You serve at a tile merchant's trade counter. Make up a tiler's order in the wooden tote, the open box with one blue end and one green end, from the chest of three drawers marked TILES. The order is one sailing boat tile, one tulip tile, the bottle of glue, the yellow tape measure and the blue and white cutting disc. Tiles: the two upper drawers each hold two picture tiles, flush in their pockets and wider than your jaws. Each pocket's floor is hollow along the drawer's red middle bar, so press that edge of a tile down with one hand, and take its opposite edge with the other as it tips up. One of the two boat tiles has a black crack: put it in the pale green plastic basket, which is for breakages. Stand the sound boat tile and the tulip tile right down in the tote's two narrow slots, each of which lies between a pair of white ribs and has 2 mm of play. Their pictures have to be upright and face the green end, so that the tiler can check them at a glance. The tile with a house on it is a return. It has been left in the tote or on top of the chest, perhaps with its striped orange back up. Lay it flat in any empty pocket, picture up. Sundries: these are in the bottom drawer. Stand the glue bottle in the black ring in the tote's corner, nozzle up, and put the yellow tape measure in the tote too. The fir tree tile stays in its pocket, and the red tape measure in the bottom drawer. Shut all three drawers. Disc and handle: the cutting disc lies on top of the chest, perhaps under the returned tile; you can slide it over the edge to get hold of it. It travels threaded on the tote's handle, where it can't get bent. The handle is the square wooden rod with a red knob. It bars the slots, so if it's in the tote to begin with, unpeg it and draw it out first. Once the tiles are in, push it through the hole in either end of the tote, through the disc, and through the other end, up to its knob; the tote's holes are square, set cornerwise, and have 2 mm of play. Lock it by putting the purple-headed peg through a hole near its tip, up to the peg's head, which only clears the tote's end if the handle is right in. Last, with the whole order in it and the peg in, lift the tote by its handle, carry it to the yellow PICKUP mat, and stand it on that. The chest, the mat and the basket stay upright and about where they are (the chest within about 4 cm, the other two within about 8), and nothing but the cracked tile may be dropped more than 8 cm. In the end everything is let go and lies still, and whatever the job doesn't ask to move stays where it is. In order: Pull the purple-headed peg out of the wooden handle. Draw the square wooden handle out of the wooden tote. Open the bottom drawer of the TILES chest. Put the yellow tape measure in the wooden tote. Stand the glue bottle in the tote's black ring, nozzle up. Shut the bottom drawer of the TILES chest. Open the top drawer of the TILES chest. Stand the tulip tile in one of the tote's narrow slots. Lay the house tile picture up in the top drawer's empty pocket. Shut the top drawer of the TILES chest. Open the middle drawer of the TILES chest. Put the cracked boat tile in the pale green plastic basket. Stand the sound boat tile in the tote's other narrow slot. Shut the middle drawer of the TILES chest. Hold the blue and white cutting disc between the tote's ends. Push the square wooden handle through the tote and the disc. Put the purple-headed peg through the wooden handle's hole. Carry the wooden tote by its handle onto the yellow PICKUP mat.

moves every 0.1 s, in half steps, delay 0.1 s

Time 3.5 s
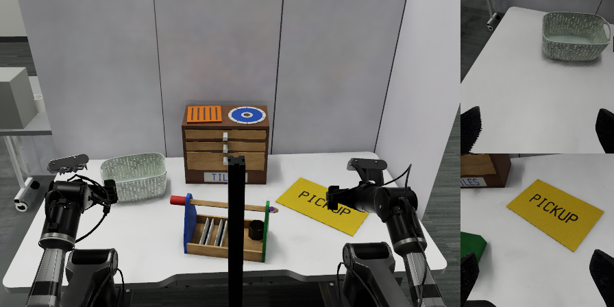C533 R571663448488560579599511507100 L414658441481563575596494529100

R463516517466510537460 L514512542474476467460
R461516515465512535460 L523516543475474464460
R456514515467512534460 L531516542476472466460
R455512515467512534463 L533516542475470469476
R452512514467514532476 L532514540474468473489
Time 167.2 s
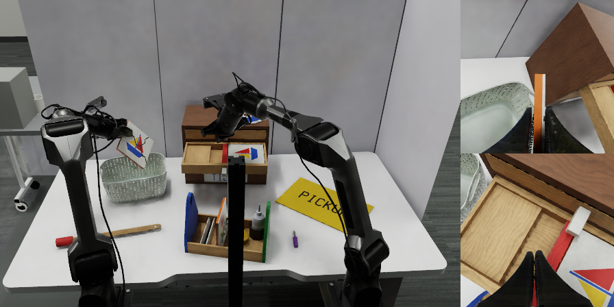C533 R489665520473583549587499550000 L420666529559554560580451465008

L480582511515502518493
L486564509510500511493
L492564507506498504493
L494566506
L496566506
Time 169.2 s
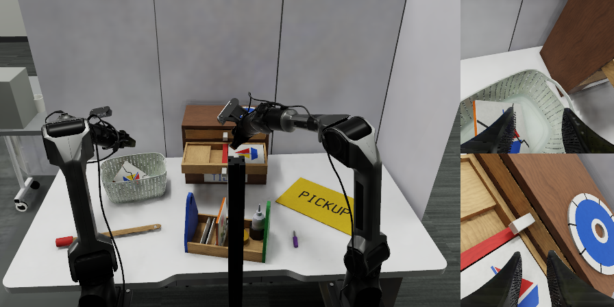C533 R504661525469559575552444565021 L421673527553561559584466458039

R523490499521478489500 L578476505489508518500
R522494497521476489500 L578476507491506518500
R515494495516482490500 L555482507494502515500
R515496495516482490500 L554484505496502514500
R519496494518480490500 L563484504497502516500
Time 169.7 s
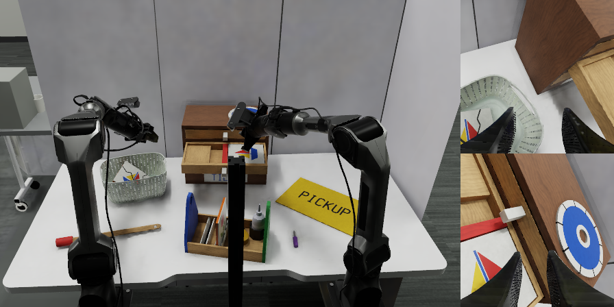C533 R509659526463551577539433563021 L438669527552570549584470454039

R525498494521476489500 L573482505497502516500
R519498494516482490500 L556484504498502513500
R518498492516482490500 L556486504500502513460
R523496492520482489500 L565488503501502515460
R529496492521480489500 L575490502499500515476
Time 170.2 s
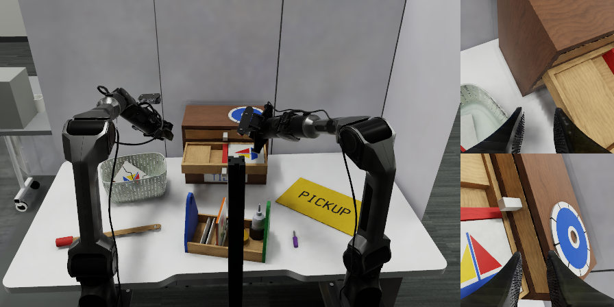C533 R513658525456545578527424559021 L452667527547576545584476452015

R523498492518484490500 L558494504500500513495
R523498492518486492500 L556500504502500512500
R525498492519486494500 L563504504502500512500
R528498490522484490500 L577504502503500514500
R521498493517488494500 L558502504502498512500
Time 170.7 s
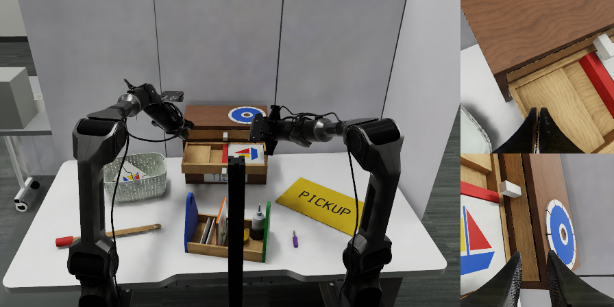C533 R519658524451539578513415551021 L466666526542580543585482450000

R520500489516486492500 L558504502504498511500
R518502485516484492500 L564506502506498511500
R521504482520480489500 L576508500506500511500
R514504485514484491500 L558506502505500509500
R510508480513480489500 L557506500507498508500
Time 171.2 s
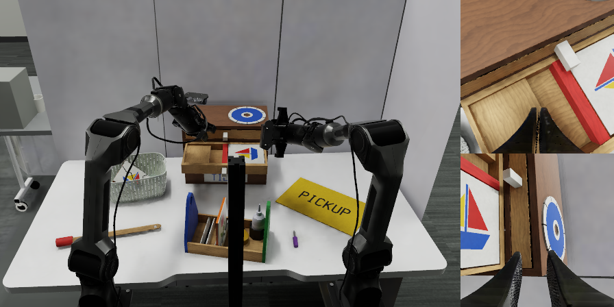C533 R524658523445533577504409541021 L481667524537582543585489449000

R511512475514476487500 L564510497508498510500
R510514473516476486500 L571510497508498510500
R506522466517470482500 L575518496510500509500
R502524463516466480500 L568526496510500509500
R500520470512474485500 L546520499509498508500
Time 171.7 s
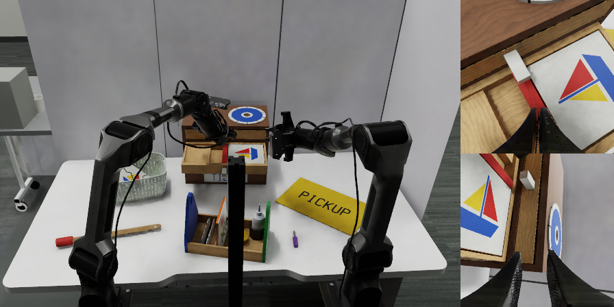C533 R527660520437530572489405530021 L495670521532583545585495448000

R497526467511470483500 L531528504508498504500
R495532466511470483500 L520532508507498502500
R494530470508474485500 L514530510507500502500
R492538469506474485500 L509532508
R492538471506474485500 L504528507
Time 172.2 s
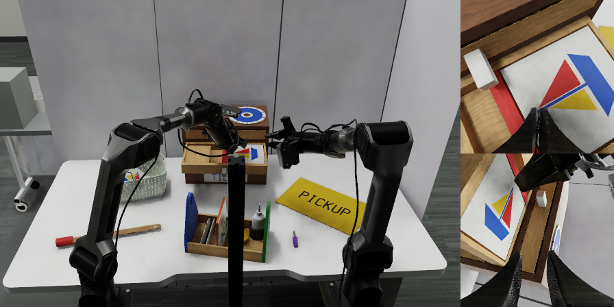C533 R526662515428530562474405516021 L501676520530583547586498449000

R492538471506474485500 L502526506
R494532477501482491500 L502518506
R495530480499484492500 L502516506
R495528480499484492500 L501518504
R495530479501484491500 L501522504
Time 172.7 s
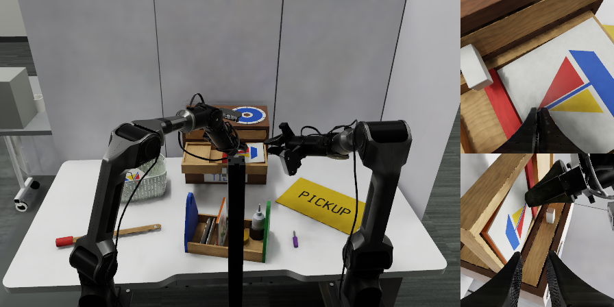C533 R526665511422533554465407506021 L501678520530582548586498448000

R494528481501482491500 L501524504
R494526481502482493500 L501524504
R495524485500486494500 L501522502
R496516489499492496500 L501518502
R497512492 L501516502
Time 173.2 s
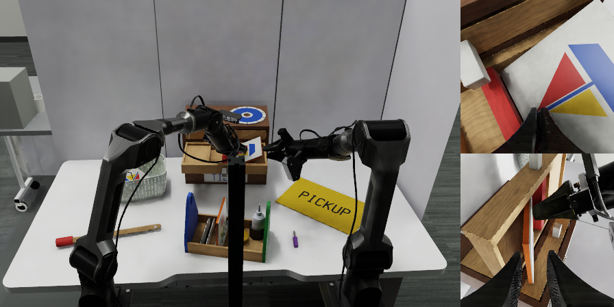C533 R525669508419536547459409500021 L501680521530582548586499448000

R498510494 L501516502
R498510494 L501516502
R498510494 L500516500
R499508496 L502516499
R499508496 L501514497
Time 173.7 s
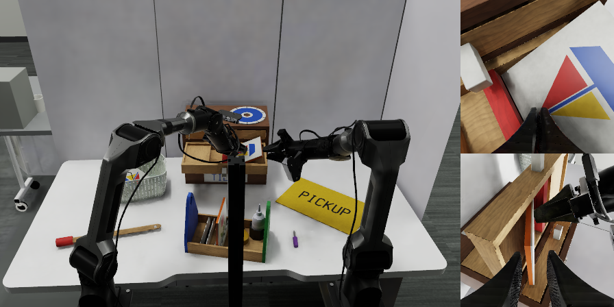C533 R525669508419536547459409499021 L501680521530581550586499449000

R499504498 L501514496
R501502497 L501514496
L501514497
L501512497
R501502497 L501512496
R501504497 L501512496
R491508503 L501512496
R479510511 L501512496
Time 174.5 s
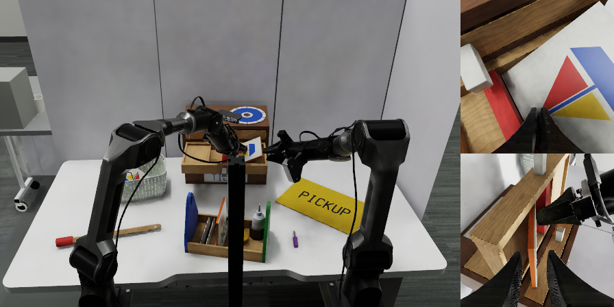C533 R525670508419537546459409500021 L501680521530581550586500449000

R472512518 L501512496
R474506522 L501512496
R478502522 L501512496
R487498517 L501512496
R489498517 L501512497
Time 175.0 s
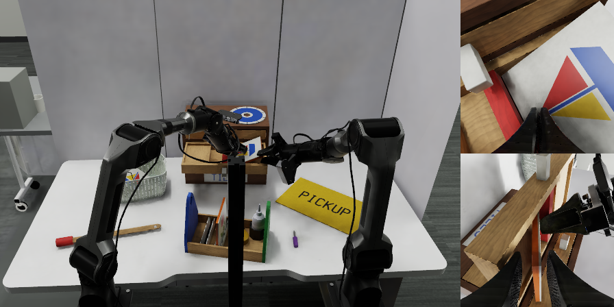C533 R520673509418537544459409501021 L501680521530581550586500449000

R487498519 L501512496
R486500520 L501512496
R484500520504502501500 L501512496
R487500517 L501512496
R492498513 L501512496
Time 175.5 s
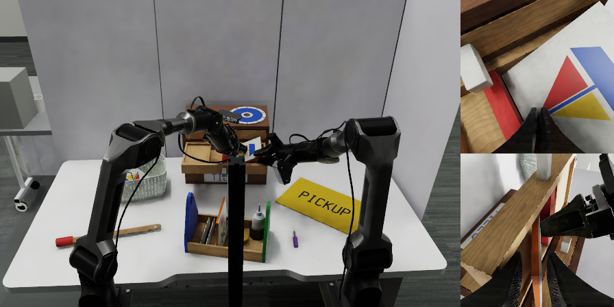C533 R518674511418537544459409501021 L501680521530581550586500449000

R495496510 L501512496
R497494510 L501512496
R497496510 L501512496
R497496510 L501512496
R498496507 L501512496
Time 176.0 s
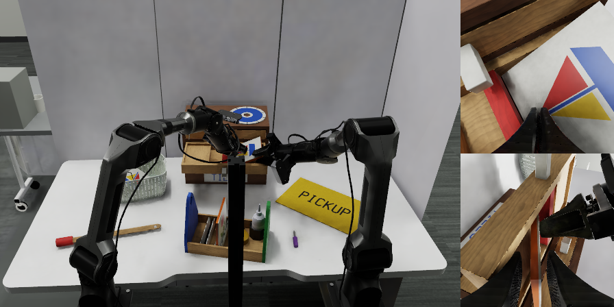C533 R517674511418537545459409501021 L501680521530581550586500449000

R499496504 L501512496
L501512496
L501512496
L501512496
L501512496
R500500500500500500479 L501512496
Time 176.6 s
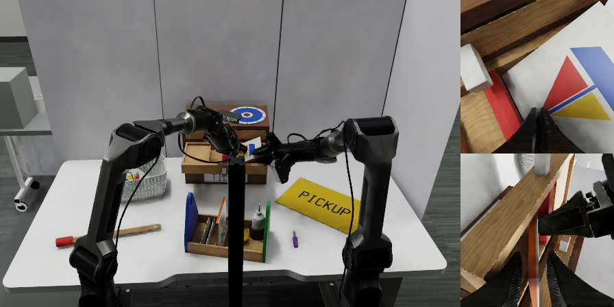C533 R517674512419536546459409500021 L501680521530581550586500449000

R500500500500500500479 L501512496
R500500500500500500493 L501512496
R500498500500500500493 L501512496
R500498500500500500493 L501512496
L501512496
L501512496
L500490494
L497466491
R508484499 L496446487
R516470499 L494424487
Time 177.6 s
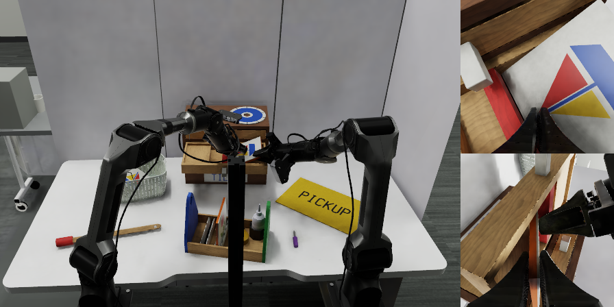C533 R517674512419537546459409500008 L501680521529583548586500448000

R525460498503500501493 L494404494
R529450499 L492388496506498494500
R518460498 L490384482502494480500
R507470496 L487384468495490466500
R503480495 L484386459489488455500
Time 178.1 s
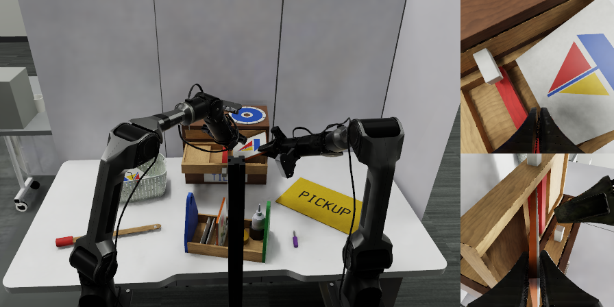C533 R521669512420537546458409501008 L500669517529584545586497450000

R501482496 L481392456486486452500
R501484496 L478396455486486452540
R501484496 L480398452488486451540
R501486496 L480396452488486453537
R499490498 L481396451488486451517
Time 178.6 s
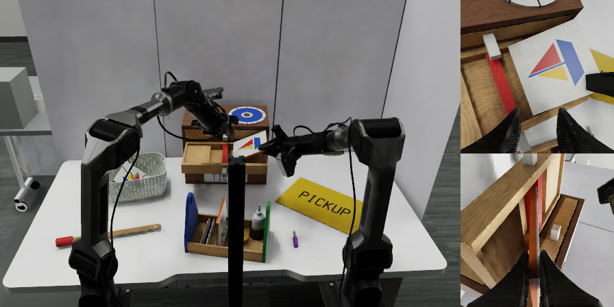C533 R521668512419536546459409500008 L497655509548578539586466462036

R499496498 L480394454488486451505
L481396451488486451500
R506484492498502507493 L479396450488486451500
R511468483498506513493 L478396448490486451500
R510448473497506522493 L478398448490488451500
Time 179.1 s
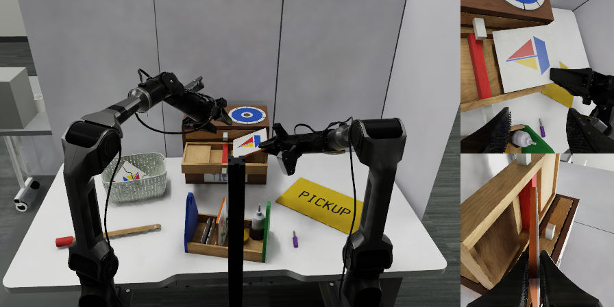C533 R521665512418534546461408499008 L494641500566566536575438477047

R504440467497508528493 L478398448490488451500
R492430463496506533493 L480402452491490455500
R482428460496506533493 L483408455492490456500
R478436465496504531493 L485418461496492463500
R475434464494502532493 L485422461497494465500
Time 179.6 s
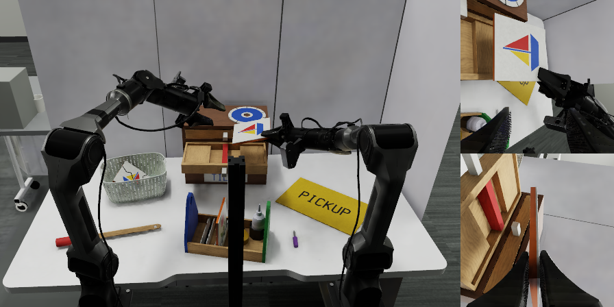C533 R521651505416519550478403500008 L491628492579549537555417492047

R475432464494502534493 L483422462497494467500
R474426460495502535493 L483422462497494465500
R482450472496502525493 L487434468502496474500
R487450473496500525493 L487436468502496474500
R485444469494500527493 L484432465501496472500
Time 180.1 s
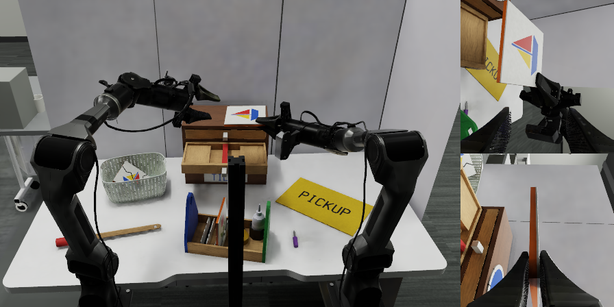C533 R517637498414503551497400500008 L489621488585537539539408501047

R483432462494500534493 L481426462500494468500
R486450471494500525493 L485434467502496476500
R486452471494500525493 L491448473505500484500
R482452466494498525493 L494458481508502491500
R479450463492498526493 L494464483508502493500
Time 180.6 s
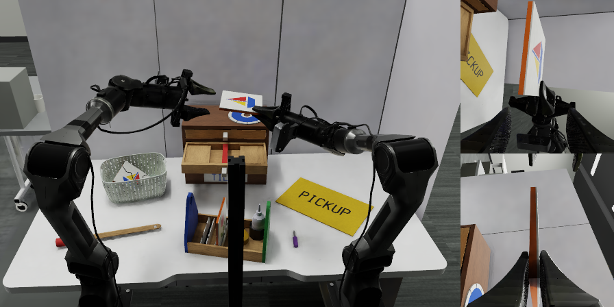C533 R513625491414488550514401501008 L487615485587527541527404507047

R484458472493498522493 L495464485509502495500
R491480486492500513493 L495464485509502495500
R497498499494502506493 L497468486509502497500
R499508504494504502493 L499476492508500497500
R499510504494502502493 L499484496
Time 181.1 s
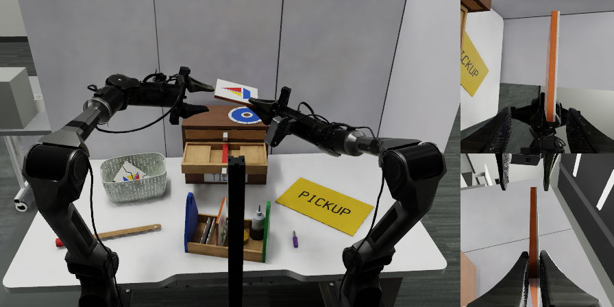C533 R511617486415479548525403502008 L486612483588524541525403505047

R499510504 L499494498
R499510504 L500498500
R499508504 L513502506
R499506504 L523506511
R499506503 L521506512
